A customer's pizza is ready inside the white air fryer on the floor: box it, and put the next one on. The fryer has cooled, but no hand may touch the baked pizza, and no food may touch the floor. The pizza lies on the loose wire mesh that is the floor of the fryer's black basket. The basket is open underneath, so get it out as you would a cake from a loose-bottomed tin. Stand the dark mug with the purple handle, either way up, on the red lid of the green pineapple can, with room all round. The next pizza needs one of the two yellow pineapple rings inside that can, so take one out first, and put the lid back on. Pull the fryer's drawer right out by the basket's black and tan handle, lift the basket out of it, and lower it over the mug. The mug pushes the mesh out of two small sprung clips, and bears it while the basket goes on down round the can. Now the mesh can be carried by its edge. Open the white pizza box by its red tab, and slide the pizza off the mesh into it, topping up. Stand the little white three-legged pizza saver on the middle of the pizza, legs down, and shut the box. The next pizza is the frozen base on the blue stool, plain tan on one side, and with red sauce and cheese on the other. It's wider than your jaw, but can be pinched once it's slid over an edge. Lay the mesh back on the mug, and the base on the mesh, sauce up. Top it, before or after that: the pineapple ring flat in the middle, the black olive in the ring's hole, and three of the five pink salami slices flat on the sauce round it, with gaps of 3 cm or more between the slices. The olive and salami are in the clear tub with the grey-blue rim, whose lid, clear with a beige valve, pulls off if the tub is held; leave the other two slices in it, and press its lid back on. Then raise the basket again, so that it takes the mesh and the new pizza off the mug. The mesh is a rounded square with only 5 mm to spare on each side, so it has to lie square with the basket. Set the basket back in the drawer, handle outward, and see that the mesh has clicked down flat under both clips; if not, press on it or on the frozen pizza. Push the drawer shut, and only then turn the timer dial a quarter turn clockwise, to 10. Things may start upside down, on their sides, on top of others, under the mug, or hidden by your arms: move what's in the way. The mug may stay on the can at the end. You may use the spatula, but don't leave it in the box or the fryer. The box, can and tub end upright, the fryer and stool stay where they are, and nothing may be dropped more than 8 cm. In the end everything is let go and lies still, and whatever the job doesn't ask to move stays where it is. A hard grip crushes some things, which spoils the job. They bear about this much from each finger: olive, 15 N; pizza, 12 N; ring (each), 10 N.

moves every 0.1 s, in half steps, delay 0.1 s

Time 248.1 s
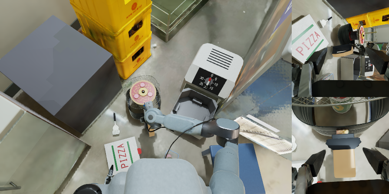C568 R498823344496597522596498527079e586727299 L448785266506545589522413543078e411675157

R498544507
R502526499
R502520499e491492511
R499522502e487490514
R500522506
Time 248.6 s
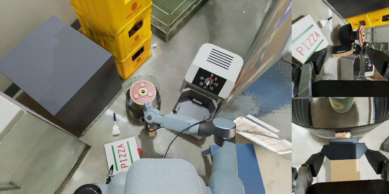C568 R498830346496598522596498526079e583728299 L448785266506545589522413543078e411675157

R500516506
R499514502
R500516500
R499518498
R498518501e488494510
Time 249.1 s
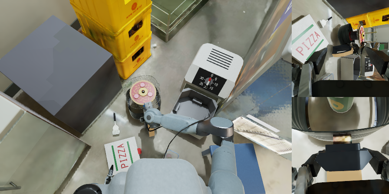C568 R498834348496597522596498526079e581728300 L448785266506545589522413543078e411675157

R498512499e490492509
hold
R501502498499500498460
R503502497499500498460
R501502498500500500460
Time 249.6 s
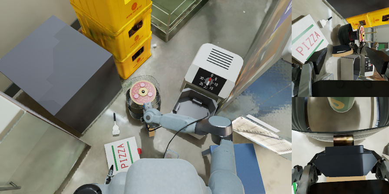C568 R497836348496597522596498526064e580727301 L448785266506545589522413543078e411675157

R503502497500500500460
R503502497500500500460
R501502498500500500460
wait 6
R503496495506500500490
R506490490511500503490
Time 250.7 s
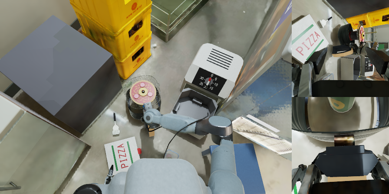C568 R497835348496597523596498526060e580727301 L448785266506545589522413543078e411675157

R504484491513500503490
R500480494513500503490
R489474505516498506490
R485470519517496508490
R484468525514496506490
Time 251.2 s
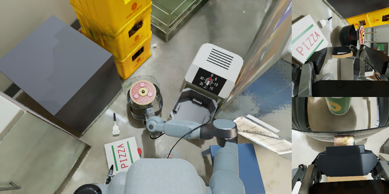C568 R500833346494594534596496526060e586728298 L448785266506545589522413543078e411675157

R485468527512498505490
R483466530510498506490
R483466530507498504490
R485466527505498503490
R482464526
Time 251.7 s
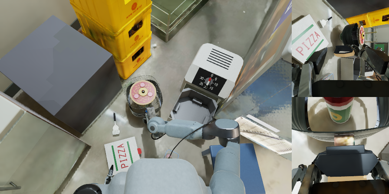C568 R499830349492591540596496528060e588726298 L448785266506545589522413543078e411675157

R483470521e500500500
R486476516e499504498
R488484510
R488486510
R489486512
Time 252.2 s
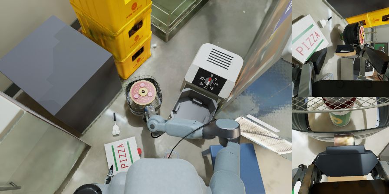C568 R499827351492591540596496528060e588726298 L448785266506545589522413543078e411675157

R489484512
R490488509
R491490507
R497494503
R499498502
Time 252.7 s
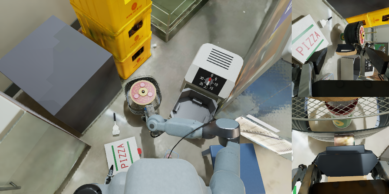C568 R497826352491591541596497528060e588726299 L448785266506545589522413543078e411675157

hold
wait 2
R499496502
R499492504
R497490505
R497492503500502500490
